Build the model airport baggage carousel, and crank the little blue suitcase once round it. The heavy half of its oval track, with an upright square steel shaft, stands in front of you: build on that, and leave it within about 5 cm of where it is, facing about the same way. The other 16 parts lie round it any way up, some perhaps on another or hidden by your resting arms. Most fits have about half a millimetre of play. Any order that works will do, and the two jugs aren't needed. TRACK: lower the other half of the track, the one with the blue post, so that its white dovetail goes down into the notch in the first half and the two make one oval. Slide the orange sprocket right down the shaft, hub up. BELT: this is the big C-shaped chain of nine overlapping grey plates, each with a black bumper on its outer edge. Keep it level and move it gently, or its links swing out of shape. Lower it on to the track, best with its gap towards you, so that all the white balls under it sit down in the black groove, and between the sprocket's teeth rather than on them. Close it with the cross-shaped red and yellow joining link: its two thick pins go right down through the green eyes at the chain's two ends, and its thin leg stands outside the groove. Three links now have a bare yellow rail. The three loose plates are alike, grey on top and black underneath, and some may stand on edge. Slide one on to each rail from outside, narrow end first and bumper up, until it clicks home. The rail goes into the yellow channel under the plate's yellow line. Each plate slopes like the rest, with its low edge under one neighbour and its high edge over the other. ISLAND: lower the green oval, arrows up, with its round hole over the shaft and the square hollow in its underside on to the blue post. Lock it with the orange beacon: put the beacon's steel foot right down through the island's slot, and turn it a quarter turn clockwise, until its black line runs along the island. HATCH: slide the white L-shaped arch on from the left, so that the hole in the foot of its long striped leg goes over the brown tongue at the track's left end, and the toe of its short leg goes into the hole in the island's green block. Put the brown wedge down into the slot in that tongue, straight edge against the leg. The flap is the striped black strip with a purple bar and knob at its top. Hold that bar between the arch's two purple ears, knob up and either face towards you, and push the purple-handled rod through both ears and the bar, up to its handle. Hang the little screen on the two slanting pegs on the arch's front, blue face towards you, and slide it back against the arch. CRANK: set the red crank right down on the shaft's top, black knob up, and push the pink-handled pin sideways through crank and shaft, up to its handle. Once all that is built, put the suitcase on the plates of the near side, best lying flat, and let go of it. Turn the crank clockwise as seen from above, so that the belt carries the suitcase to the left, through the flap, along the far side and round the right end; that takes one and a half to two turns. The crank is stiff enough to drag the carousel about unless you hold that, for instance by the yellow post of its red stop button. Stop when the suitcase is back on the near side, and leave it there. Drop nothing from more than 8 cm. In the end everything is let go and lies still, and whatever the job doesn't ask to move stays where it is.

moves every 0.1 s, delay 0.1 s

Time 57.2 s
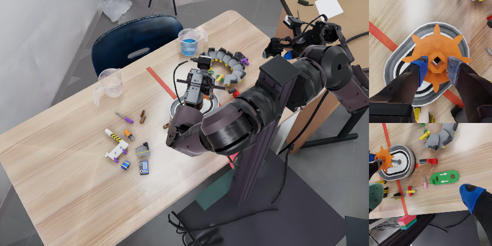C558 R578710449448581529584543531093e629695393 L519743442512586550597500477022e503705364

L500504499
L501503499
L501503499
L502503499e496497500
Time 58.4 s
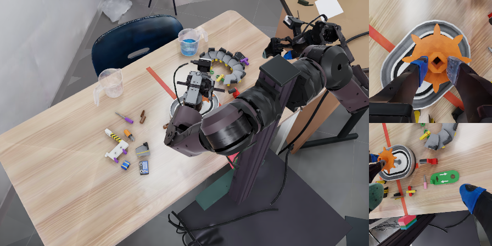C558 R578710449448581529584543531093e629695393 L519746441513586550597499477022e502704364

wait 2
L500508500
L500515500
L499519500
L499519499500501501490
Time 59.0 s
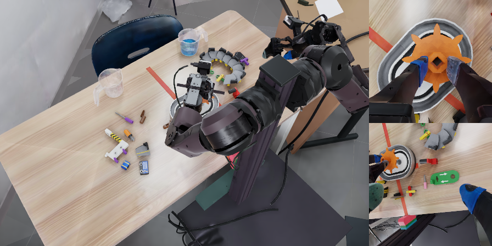C558 R578710449448581529584543531093e629695393 L519750441513586550597499476022e502705363

L499518500
L499516500
L499512499
L500509499
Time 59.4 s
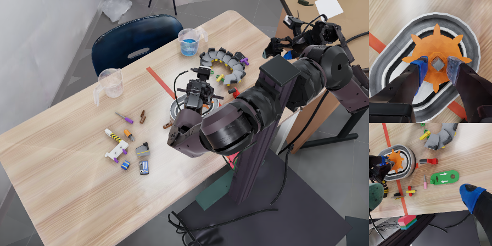C558 R578710449448581529584543531093e629695393 L519756441513586550597500475022e504705364

L500509500
L499509500
L499508500
L499506500
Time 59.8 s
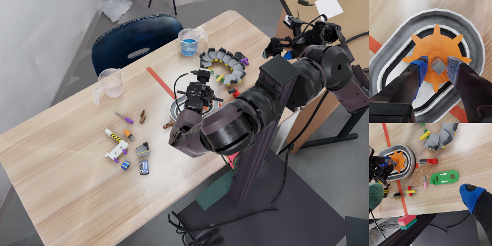C558 R578710449448581529584543531093e629695393 L519760441513586550597500475022e504705364

L499504500e497497503
L500504500e496497503
L500503500
L500503500
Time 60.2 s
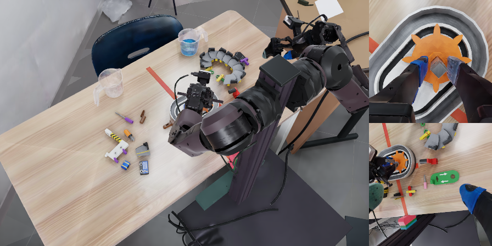C558 R578710449448581529584543531093e629695393 L519761441512586550597500475022e504705365

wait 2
L499502499
L499502499
L499502499
hold
L500501500499500500514
L500501500499500500512
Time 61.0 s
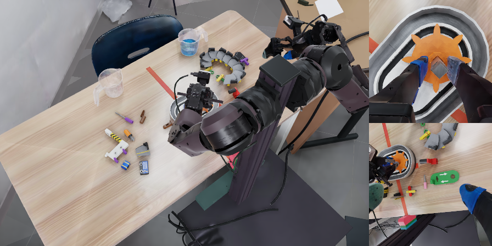C558 R578710449448581529584543531093e629695393 L519761441513586550597500475023e504705365

L500501499500500500509
L501499500
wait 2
L500492496
L499484491
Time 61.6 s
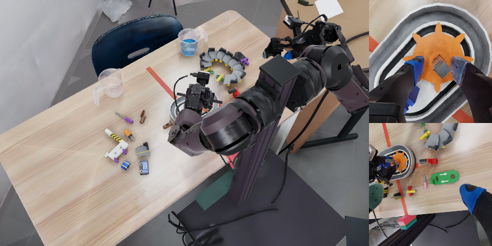C558 R578710449448581529584543531093e629695393 L519761441512586550597500475033e503705364

L497474488
L495469486
L496479493
L497493497
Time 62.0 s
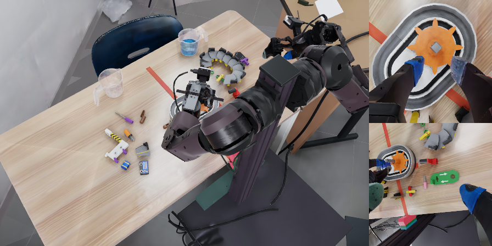C558 R578710449448581529584543531093e629695393 L519751437513585550597500474033e500704360

L498500498
L498501499
hold
hold
R497508506500502498460 L491497490500496496540
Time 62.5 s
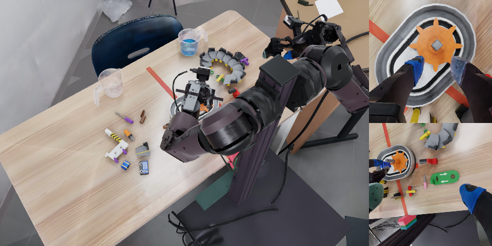C558 R578710449448581529584543531093e629695394 L518751436513586550597500475033e498704357

R495516512499504495460 L483494480500492493540
R492520514499504494460 L475493473500489493540
R491519517500504494469 L476493470500489493526
R493514513499503496482 L482495476500492494514
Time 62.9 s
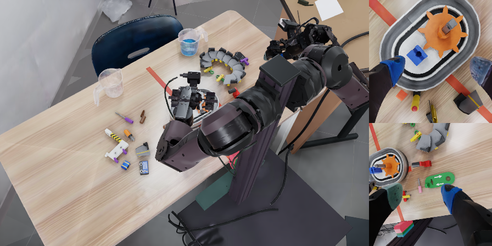C558 R576718453457585530590537524035e629694398 L511747427515584552599490488089e495703349

R493514514500503495494 L481496476500492494500
R493518517500505494500 L479494474500490492500
R492517515500504494500 L478494474500490493500
R492516517500504494500 L479494474500490494500
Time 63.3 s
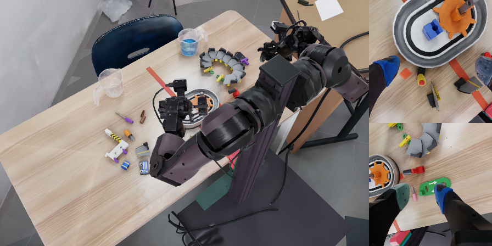C558 R574725458466589531594530518030e627695405 L503745418517582555598480500092e493700337

R491518519500504494500 L479493472500490493500
R492516518500504495500e479514513 L479495474500491493500
R491515518500505495500e474517510 L479495473500491493500
R487518517499505496500 L479494471500490492500
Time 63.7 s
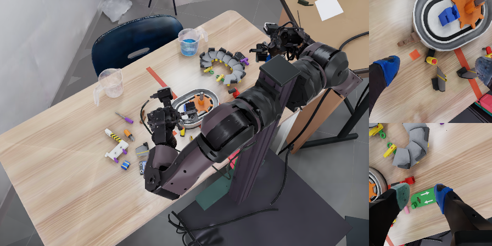C558 R571734466478592533598519511030e621698412 L494741407518579559593467515092e491694325

R487517515499504497500 L479494473499491494500
R489516517500505496500 L479495473499491494500e503486478
R490517517500505495500e469514506 L479493473500491493500e505486477
R490515515500504496500e467515503 L481495473499491493500
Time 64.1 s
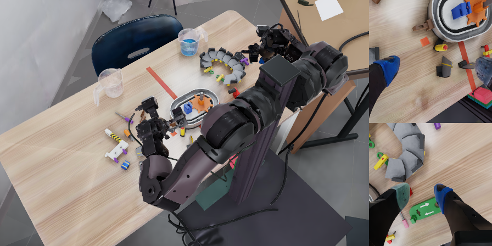C558 R570740472489593535599510505030e613701415 L487738398518577561587459525092e491688317

R486515511498504499500 L482497474499491494500
R489513511499504498500 L483497476500492494500
R491511510500503497500 L484498478499493495500e509497488
R492508509500502498500e476507500 L487498482499494496500e512505491
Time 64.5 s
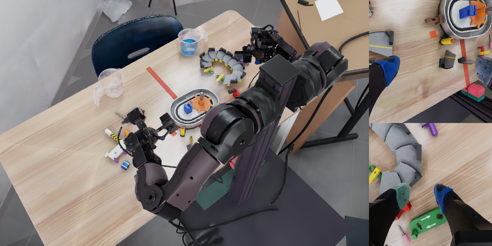C558 R567746475494594533600506500030e604705416 L479736389517576563581452535092e492682311

R495504506e478508496 L494499491500496497500
R492504502499502501500 L497501492500497497500
R494505503499502499500 L496499493501497497500e510509498
R496505505 L494499492500497497500e512513499
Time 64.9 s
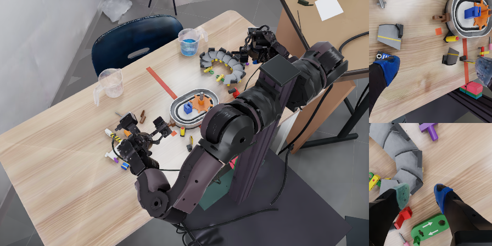C558 R565748477497594533600504498030e597706416 L477735385517575564577450539092e495683309

R496504505500501499500e484503499 L496499494501497497500
R496503504e482504497 L496499495501498498500
R493504502499502501500 L496500494500498498500
R494504503 L496500494500498498500e512514502
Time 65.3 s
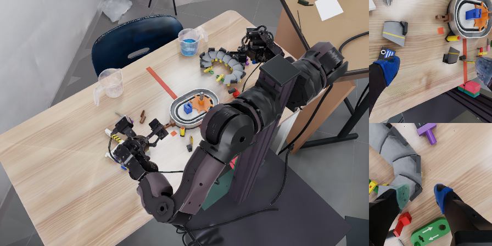C558 R565750479499594533600502497030e593707416 L475734383517574565574447541092e498686309

R497502503 L497500495e514519504
R498499503 L498499501502498499500
R499499502e493501499 L499498502
Re493501498
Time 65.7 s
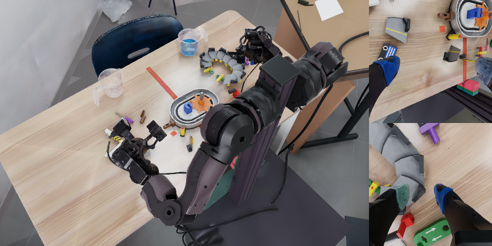C558 R565751480500594534600501496030e592707416 L474734382518574565573446542092e501690309

R497500500
R498500500
hold
hold
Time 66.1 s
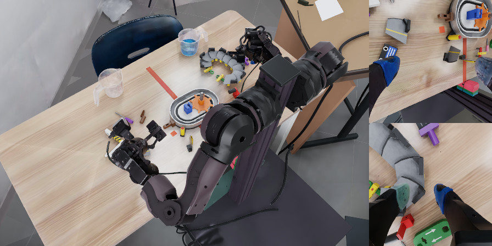C558 R564751480500594534600502496030e590707415 L474734382518574565573446542092e501690309

hold
hold
hold
hold
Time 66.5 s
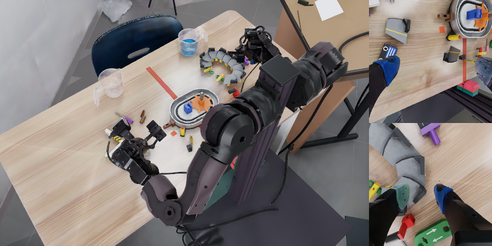C558 R564751480499594533600502496030e590707415 L474734382518574565572446542092e501690309

R500507503500500499500
R499514505
R498511502
R498509502
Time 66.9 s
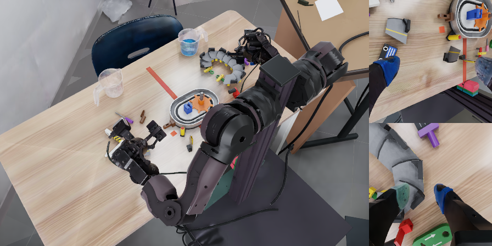C558 R564754481501594533600500496030e589707416 L474734382518574565572446542092e501690309

R498510504
R499510503e489499500
R499506501e490500499
R497505501
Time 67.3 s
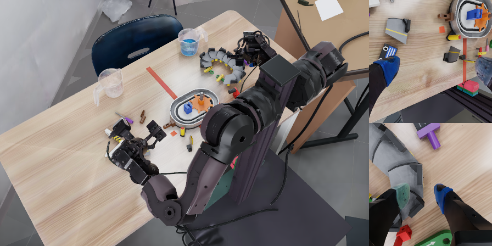C558 R564758482501594533600501496030e586707416 L474734382518574565573446542092e501690309

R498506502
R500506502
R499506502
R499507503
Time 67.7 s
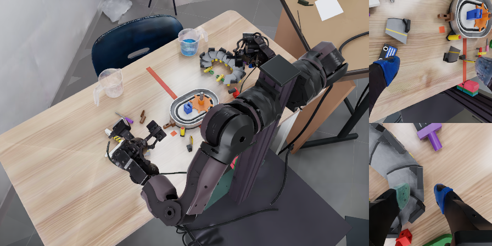C558 R564760483501594533600500496030e585707416 L474734382518574565573446542092e501690309

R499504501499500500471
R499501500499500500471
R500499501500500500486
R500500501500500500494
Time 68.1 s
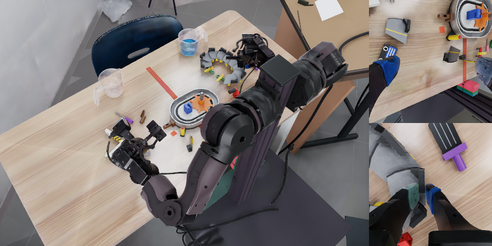C558 R564761483501594533600501496007e584706417 L474734382518574565573446542092e501690309

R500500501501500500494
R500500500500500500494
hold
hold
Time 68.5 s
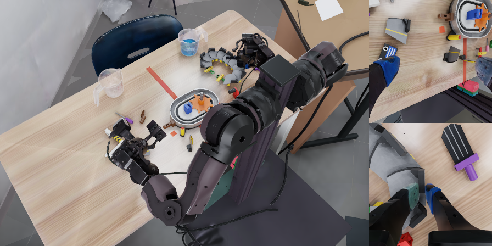C558 R563761483501594533600501496007e584706417 L474734382518574565573446542092e501690309

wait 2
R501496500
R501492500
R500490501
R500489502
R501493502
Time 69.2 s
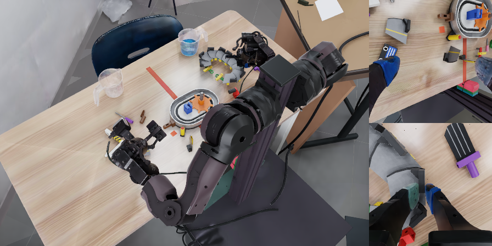C558 R562758483499595531600502496007e584706417 L474734382518574565573446542092e501690309

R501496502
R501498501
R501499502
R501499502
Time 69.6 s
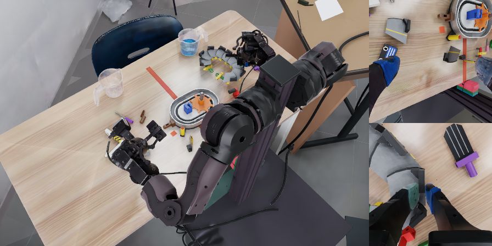C558 R563758483500595532600502496007e585706417 L474734382518574565573446542092e501690309

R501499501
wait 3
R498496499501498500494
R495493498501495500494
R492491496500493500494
